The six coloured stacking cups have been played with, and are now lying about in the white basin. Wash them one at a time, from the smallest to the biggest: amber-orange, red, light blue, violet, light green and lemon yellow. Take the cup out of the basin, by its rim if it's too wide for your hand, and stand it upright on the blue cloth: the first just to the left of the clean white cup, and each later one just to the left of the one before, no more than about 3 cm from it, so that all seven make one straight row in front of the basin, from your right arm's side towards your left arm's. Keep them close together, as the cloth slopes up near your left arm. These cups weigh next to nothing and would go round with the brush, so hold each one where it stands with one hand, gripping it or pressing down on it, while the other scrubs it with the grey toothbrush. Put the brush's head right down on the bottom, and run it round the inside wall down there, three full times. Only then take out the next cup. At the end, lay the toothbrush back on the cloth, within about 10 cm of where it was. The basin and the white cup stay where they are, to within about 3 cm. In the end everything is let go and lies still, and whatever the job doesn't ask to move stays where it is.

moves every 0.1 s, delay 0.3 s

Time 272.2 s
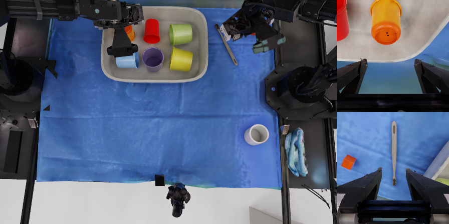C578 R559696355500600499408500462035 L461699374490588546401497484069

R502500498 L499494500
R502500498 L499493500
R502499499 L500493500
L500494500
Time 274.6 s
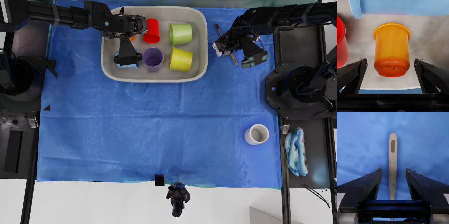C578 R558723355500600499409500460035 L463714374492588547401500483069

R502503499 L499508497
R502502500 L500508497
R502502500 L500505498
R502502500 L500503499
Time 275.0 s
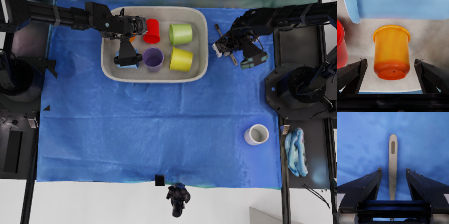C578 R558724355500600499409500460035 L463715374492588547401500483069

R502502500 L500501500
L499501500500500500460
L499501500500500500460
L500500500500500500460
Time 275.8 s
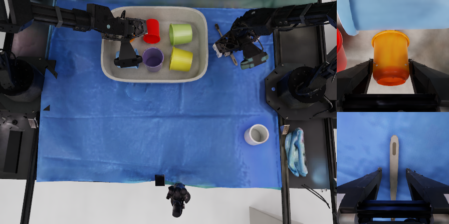C578 R559724355501600499408500460035 L463716374491588546401499484049

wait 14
R499501500 L501494501
R500503499 L500489500
R499503500 L500469501
L503449502
L506428503501500497490
L506417503501500497490
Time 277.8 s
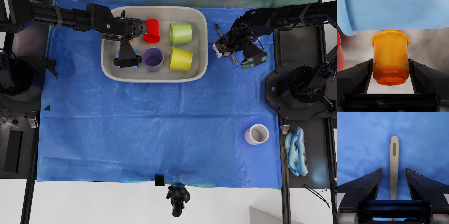C578 R559725355501600499408500460035 L462715373490588546401497484049

L518429485500499482490
L530445467498498467490
L539466447492498457490
L538482434487498454490
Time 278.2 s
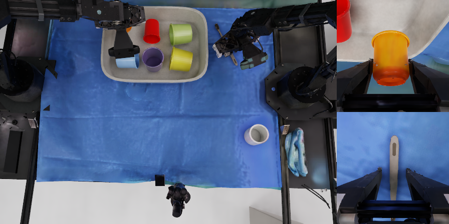C578 R559725355501600499408500460035 L463695372491589545401499483049

L532493428480497456490
R501502499 L526498425476496458490
L521498424470495462490
L518498421466495465490
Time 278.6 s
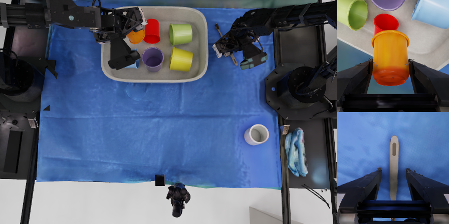C578 R559725355501600499408500460035 L474686354533588536413542476049

L512503422460494470490
L507509423456493474490
L501520428453490481490
L497529433451490487490
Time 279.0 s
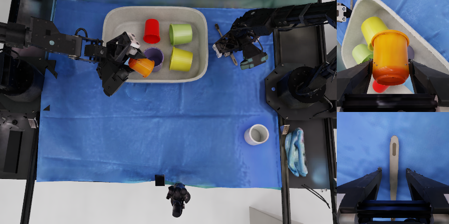C578 R559725355501600499408500460035 L480688325567574509440561449049

L494541437453493493490
L494545441453492495490
L496547465470494497490
L499547486488498497490
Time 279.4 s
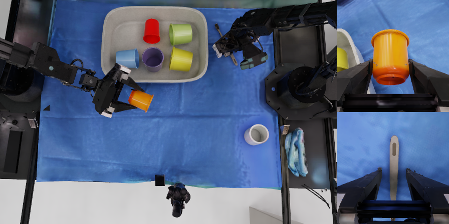C578 R559725355501600499408500460035 L480696299582554481461530413049

L501535500498499498490
L501523502
L501511503
L502505503
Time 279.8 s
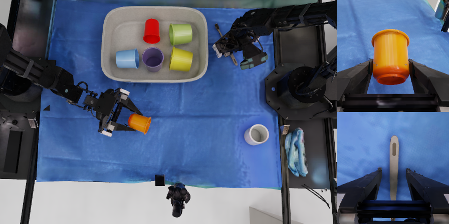C578 R559725355501600499408500460035 L478712287585544469466500406049

L502501502
L502501502
L502501502
L502501502
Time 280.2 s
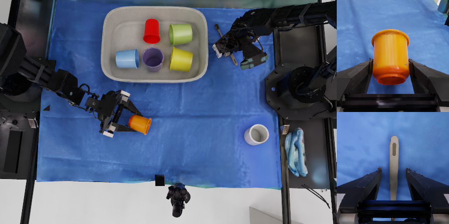C578 R559725355501600499408500460034 L478716287585543469466500406049

L502500502
L502499502
L502500502
L502499501
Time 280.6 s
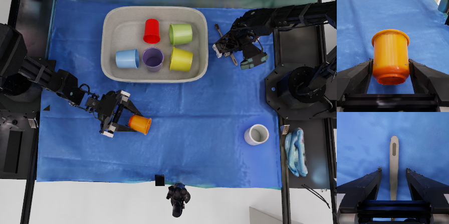C578 R559725355501600499408500460034 L478717287585543469466500406049

hold
hold
hold
hold
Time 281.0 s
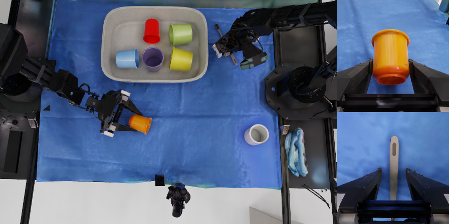C578 R559725355501600499408500460034 L478717287585543470467500406049

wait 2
R501500499 L500503500
R500498499 L500505500499500499490
R500499500500500500466 L500507500
R500499500500500500466 L500508500499500498490
R500499500500500500481 L500506500
R500499500500500500491 L500504500
R500499500500500500491
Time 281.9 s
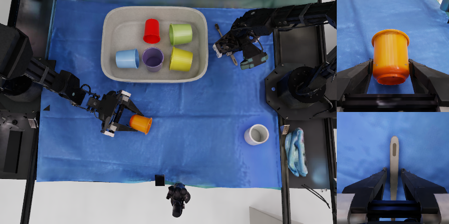C578 R559725355501600499408500460015 L478719287586542470467500406049

R499499500500500500491
R500494500 L500500500499500500519
R499489499 L499500500500500500519
R499474498 L499500500500500500516
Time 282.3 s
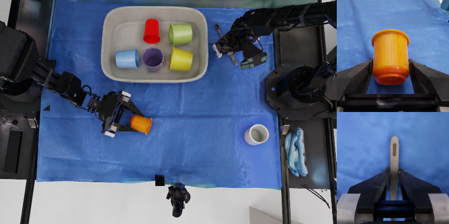C578 R559725355501600499408500460011 L478720287586541469467500406049

R499460497
R496442494502500504491 L500501500502500507500
R493431489502500506491 L500502500504499513500
R481439468503499517491 L501498499507499522500
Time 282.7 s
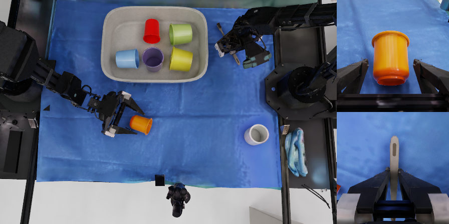C578 R561720354502600498408501460011 L478720287586541469466500406066

R469451451504499528491 L503496499509499527500
R464465436500499534491 L501497498511500533500
R466475430496500535491 L502495498512499533500
R478486454496500523491 L501494498509501523500
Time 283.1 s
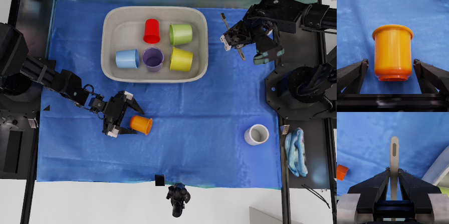C578 R557699347489599501409491460011 L478723288576560474468500405066

R478491453491500519491 L500492496508502524500
R472492444485502520491 L500493493507500531500
R470493428479502521491 L500494495510499536500
R473494422476503519491 L498497497512500538500
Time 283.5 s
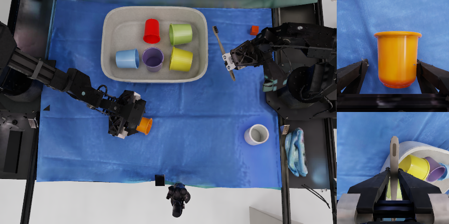C578 R547690327455589500418459460011 L478724289549586485468502405066

R481495422473505515491 L499497497513500537500
R487496421471506512491 L499495497512500535500
R498496422468509510491 L498495497510501528500
R506497422465510507491 L499494497508501522500
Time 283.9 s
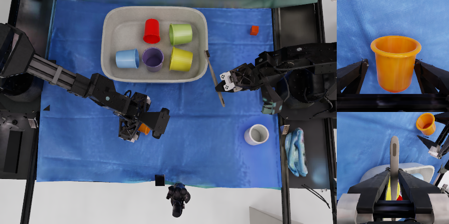C578 R538688304435573482430432476011 L477723289508600498468500405066

R519494425462512505491 L499494496505501513500
R529492430460514504491 L499494496502500505500
R541481444456516503491 L500494495
R548470455453517504491 L501494495
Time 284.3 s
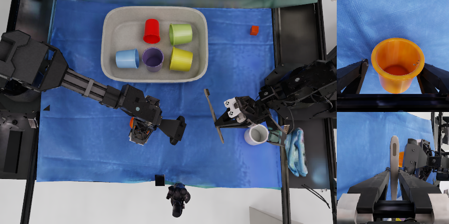C578 R537686276424554464439422513011 L477723289475596509468501405066

R553459477451517502491 L500494495
R555454494450516501491 L500494494
R553461517454515499491 L499496496
R551471533458514497491 L501496498
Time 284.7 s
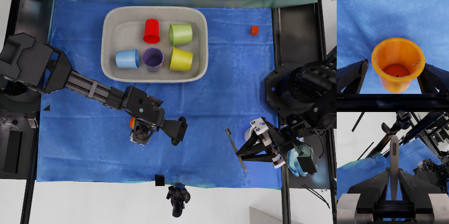C578 R552678256414527456449442563011 L477723289472596510468501405066

R538484538470511498491 L501496500
R527491535480509500491 L501497500
R513496523490506501491 L501497500
R506497510496503502491 L501498500
